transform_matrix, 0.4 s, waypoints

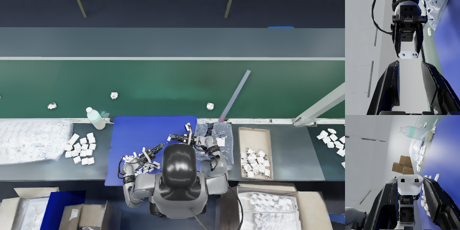R 274 37 112, 14 99 9, 24 6 -97, 33. L 227 84 104, 58 -81 10, 23 5 -97, 29. Camera -125 38 1122, 47 -1 -88, 0 -100 1
right matrix: 0.962 0.236 0.140 0.274 -0.157 0.056 0.986 0.037 0.225 -0.970 0.091 0.112; gripper: 0.033
left matrix: -0.784 0.234 0.576 0.227 -0.582 0.047 -0.812 0.084 -0.217 -0.971 0.100 0.104; gripper: 0.029

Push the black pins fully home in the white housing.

right matrix: 0.962 0.235 0.137 0.275 -0.155 0.058 0.986 0.037 0.224 -0.970 0.092 0.113; gripper: 0.018
left matrix: -0.782 0.240 0.575 0.245 -0.584 0.041 -0.811 0.061 -0.218 -0.970 0.108 0.106; gripper: 0.028
